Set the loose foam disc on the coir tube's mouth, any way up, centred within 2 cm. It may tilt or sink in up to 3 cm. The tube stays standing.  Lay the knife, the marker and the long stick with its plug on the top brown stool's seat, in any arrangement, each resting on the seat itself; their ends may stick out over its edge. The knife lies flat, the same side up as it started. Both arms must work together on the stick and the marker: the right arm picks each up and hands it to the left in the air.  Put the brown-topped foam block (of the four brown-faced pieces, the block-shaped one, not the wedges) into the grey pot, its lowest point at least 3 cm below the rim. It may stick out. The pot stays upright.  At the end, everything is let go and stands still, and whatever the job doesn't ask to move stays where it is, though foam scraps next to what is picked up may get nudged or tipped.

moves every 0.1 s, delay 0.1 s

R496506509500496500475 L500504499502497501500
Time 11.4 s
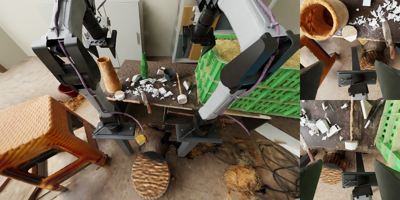C550 R553566379503588548600500494087 L442566381505589545600499491087

R492512518501492499475 L500509498503495501500
R483524536501482498485 L498519495507488503500
R477534547500475496500 L498523491511483504500
R470541553500469495500 L499530488514478505500
R467543555499466495500 L497535489515474505500
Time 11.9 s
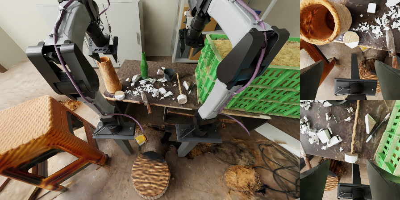C550 R548574392498586550600498508063 L442574381498585553600503500087

R468542556500465496500 L496545491515470506500
R469540558501464497500 L494552494515466506500
R469534562503464498500 L492554495515464507500
R468529564506463499500 L489552496517462508500
R465529561508461498500 L486549495520462508500
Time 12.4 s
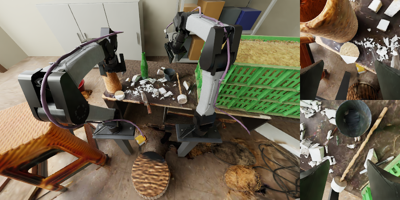C550 R538596416483589542588495547063 L444596381473572564595508532087

R462531557509460496500 L482547493524462508500
R457532549511459494500 L481544492521470506500
R453533544512459492500 L482542492516478505500
R459533537511467493500 L486536493509486503500
R467533535510474495500 L491532494504492503500
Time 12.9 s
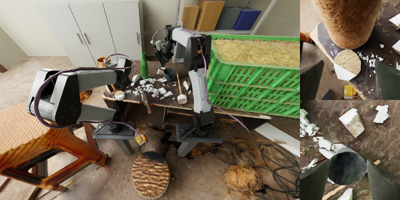C550 R525614436472589537558485580063 L442618380447554565578503562087

R479529529507484497500 L495517496502495502500
R487524526505491499500 L496507497501497502500
R490510518505495501500 L497500498502498501500
R492498513505496502500 L498499499
R493491508504497502500 L498499498
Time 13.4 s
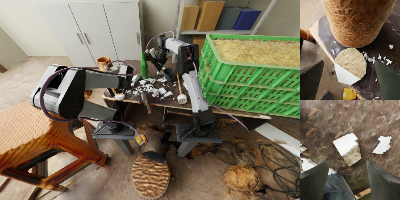C550 R519628444470589535543480588063 L440625379444553563576503565087

R493491507504497502500 L498498499
R493492506503498502500 L499498499
R494494504502498502500
R494495504502498502500
R496499501
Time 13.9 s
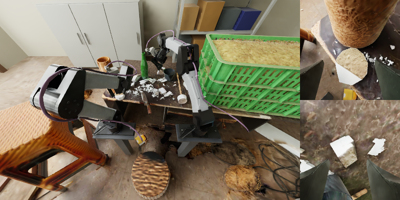C550 R518626446469587537543478588063 L440625378442552563575503566087

R497501500
R498501500
R498501500
hold
hold
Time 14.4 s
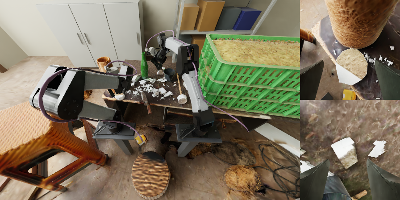C550 R518626446468587537542478588063 L440624378442551563575502566087

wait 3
R501506502 L502508499
R502514503 L504516499
R503524500 L502522498
R504536493496500499500 L500526497
R505536490495500498500 L499523497
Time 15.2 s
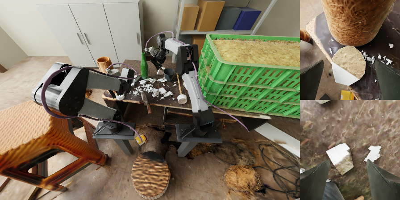C550 R516628449466585541542475587063 L441629379443551565575500566087

R505531491495500498500 L498521497497499502500
R505519493497500499500 L498514497
R505514493497501499500 L498508497
R505513491496501499500 L499504498
R505508493497501499500 L499502499
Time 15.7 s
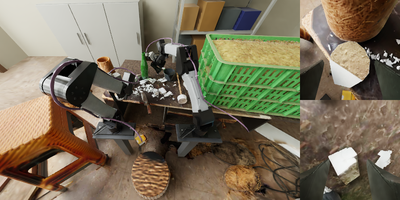C550 R517636448467586539541476588063 L441634378442551564575502566087

R504507494497501499500 L499502499
R505507493497501499500 L499503499
R504505495 L499502500
R504502496
R502497500
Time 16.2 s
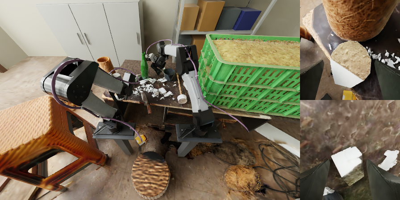C550 R517638447467587537541478588063 L441635378442552563575503566087

R502497500
R501496500
R501496500
R500496500
R500497500
R501496500
R501497500
R500497500
R500496500
R500496501
R501496501
R500496501
R500496501
R500496501
R500496501
R500496501
R500497501501500500461 L500500501501500499463
R500497501501500500461 L500500501501500499463
R500498501501500500478 L500500500500500500478
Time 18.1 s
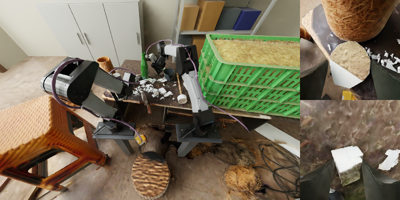C550 R517638446468587537541478588044 L441635378442551563575502566067

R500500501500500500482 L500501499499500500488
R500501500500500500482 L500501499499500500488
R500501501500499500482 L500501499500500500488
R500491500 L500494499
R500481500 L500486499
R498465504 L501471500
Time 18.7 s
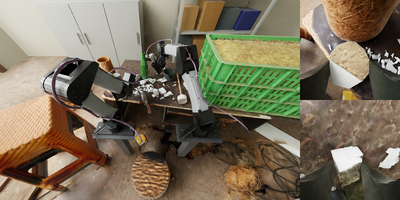C550 R518638445468588535541480589042 L441635377442552562575504566062

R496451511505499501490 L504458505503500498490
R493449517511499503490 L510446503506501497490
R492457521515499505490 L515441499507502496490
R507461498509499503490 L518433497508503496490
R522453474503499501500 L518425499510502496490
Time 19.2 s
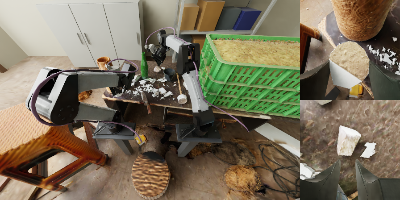C550 R517620448466584543542473586024 L442618374443554561576509564062

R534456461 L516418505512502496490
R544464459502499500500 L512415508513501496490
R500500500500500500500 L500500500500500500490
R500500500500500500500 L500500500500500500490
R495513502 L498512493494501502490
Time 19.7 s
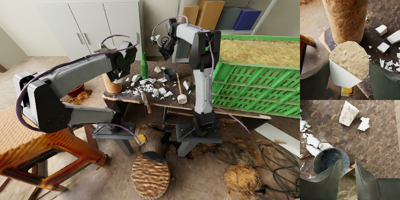C550 R527602438466581548544468584023 L447596375446551567579502562062

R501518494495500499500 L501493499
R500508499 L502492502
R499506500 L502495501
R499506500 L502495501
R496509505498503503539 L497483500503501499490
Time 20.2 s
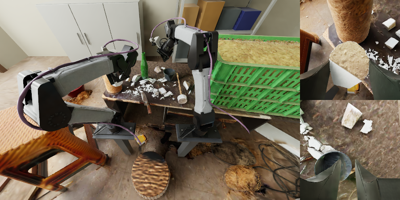C550 R526605437467582546543470585023 L446597373445552565579506561062

R494513510498507506539 L493473498504502499490
R487521522497514513523 L486450497505503500490
R482532531494519519500 L481435497505503501490
R477544536490523524500 L477425501505502503490
R476550538488525527500 L476425503504502505490
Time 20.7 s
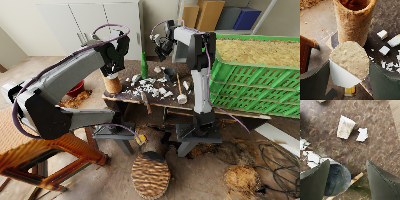C550 R522606444463577553558474577062 L442579373447548570579499561062

R477551537489521524500 L477443527498501503490
R480551535491518520500 L479459550494502501490
R484548528494511514500 L480490566489504500490
R488545522495506508500 L481510569488507498490
R493532513496503505500 L488523545491507498490
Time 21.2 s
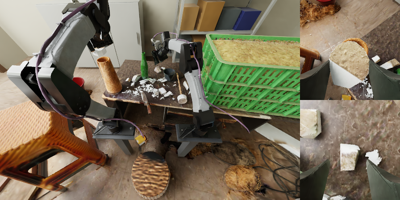C550 R514622457459571556578496563062 L430558389442547567576499566062

R495520509498501503500 L495522524497507498490
R496513505 L501523508499505498490
R497511506 L501531500497503499490
R497513505 L501523498497502499490
R497513505 L500513497
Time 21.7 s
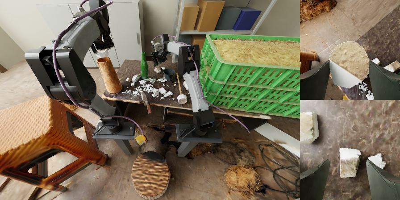C550 R513626459458571556579499561062 L428567399447551568579500562062

R498514503 L499505497
R500512501 L499505497
R500506501 L499505497
L499504498
R501497502 L499503499
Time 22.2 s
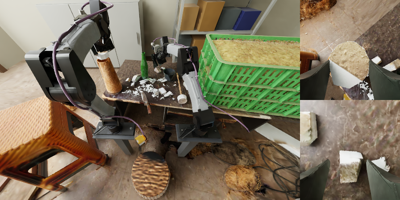C550 R512630460457572555579500561062 L428568398447551568579500561062

R501498501 L500502500
hold
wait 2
R503507500 L499502499
R504514499 L499504499
R505525497 L498506498
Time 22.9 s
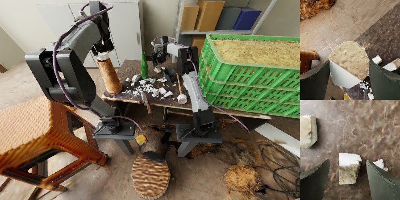C550 R512628461456570557579499561062 L428569398448552568579500561062

R505534492496500498500 L498507498
R503525492497500498500 L499505499
R502519492497500498500 L499502499
R502514492497500498500
R501510493497500498500
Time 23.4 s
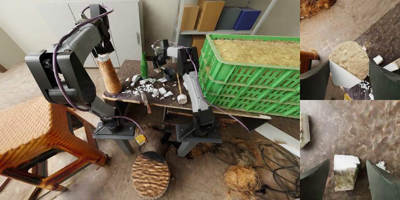C550 R513634462457569558579499561062 L428571398448552568579500561062

R501510493497500498500 L500500500500500500525
R501509493497500498500 L500500500500500500525
R501509494 L500500500500500500518
R501506496
R500503497
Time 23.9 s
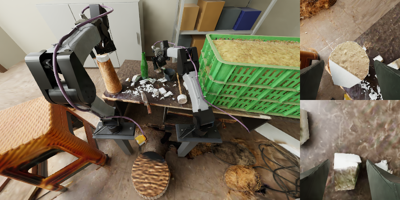C550 R513636461457571556579500561062 L428571398448552568579500561086

R500503498
R500502498
hold
hold
hold
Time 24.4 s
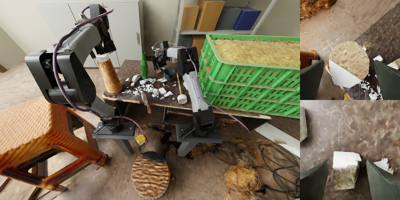C550 R514637460458572556580500560062 L428571398448552568579500561086

hold
R499499502 L500490501
R497500504 L499480503
R497499505501500500461 L500462505
R498498507502500501461 L500449509
R498496507503500501477 L518469489496502499500
R497495507503500501483 L535491468490505498500
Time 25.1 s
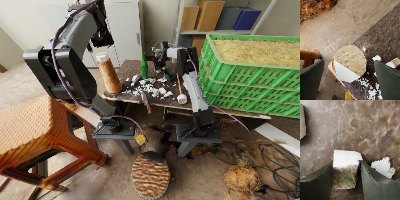C550 R514638459459573555580500560041 L428561396448554566579502561086

R498496506503500501483 L548517458487507497460
R498496506502500501483 L550524460491508495460
R498497505 L550535464492507493473
R498497504 L550548467490507491495
R499488502 L553554472489507491500
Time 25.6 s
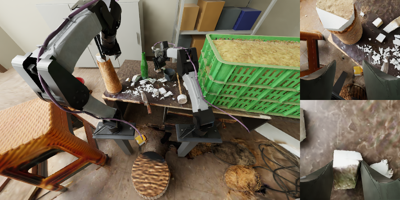C550 R514638461458572556580499560041 L447571379461569561589510546044

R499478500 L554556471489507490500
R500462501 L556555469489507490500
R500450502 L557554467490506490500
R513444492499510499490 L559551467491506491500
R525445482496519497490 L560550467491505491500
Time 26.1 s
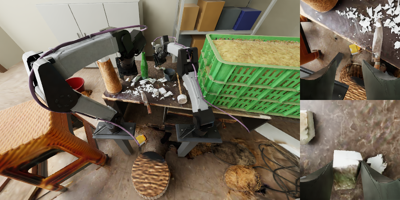C550 R514627460459573554580500560041 L469594366477582552596508528043

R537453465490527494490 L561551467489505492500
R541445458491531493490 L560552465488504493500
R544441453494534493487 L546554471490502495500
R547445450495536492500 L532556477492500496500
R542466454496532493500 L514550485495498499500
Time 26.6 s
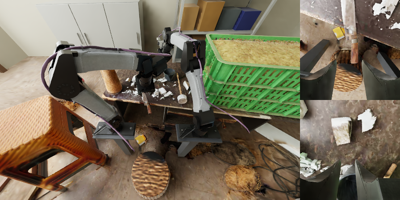C550 R527616444483586549594500533024 L492615354492589544599501516043

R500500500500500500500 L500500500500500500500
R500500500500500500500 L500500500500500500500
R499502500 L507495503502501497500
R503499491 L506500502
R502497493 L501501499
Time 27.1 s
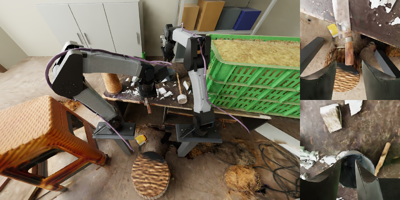C550 R531612440491587549597497522024 L494622352494590542599499516043

R502497493
R498499498501498503540 L501508497499500503500
R494501503504495505540 L501516494498499504500
R485500514510490510524 L501523492498499504500
R479497519514485514500 L500526490498499504500
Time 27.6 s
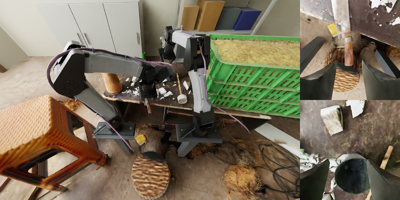C550 R529616442489585551597499524063 L495624352494591542599500516043

R475496520517480517500 L500518492499499503500
R473494519518477518500 L500510495
R473498517516479515500 L501505498
R473502517514481513500 L501504498
R479513512507487508500 L500504498
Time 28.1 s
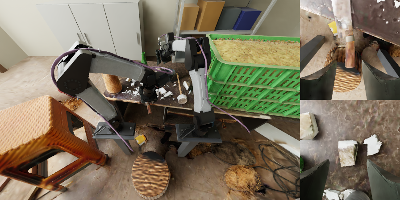C550 R519619455461565565589508545063 L495628350492591540599501517043

R486530508500492504500 L500504498
R494532502496495501500 L500503499
R496517503499497501500
R497497504502497501500
R497490505503498502500
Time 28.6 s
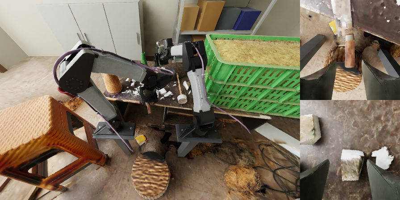C550 R515628456454563562585512551063 L495629349491591540598502517043

R498490504503498501500
R498491504503498501500
R499492503503498501500
R499494503
R500496502
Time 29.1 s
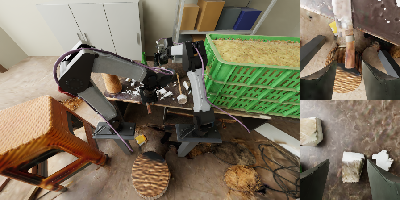C550 R514626457452562562584512553063 L495629350490591541598503517043

R501497502
R502498501
R502498501
R502499501
hold
hold
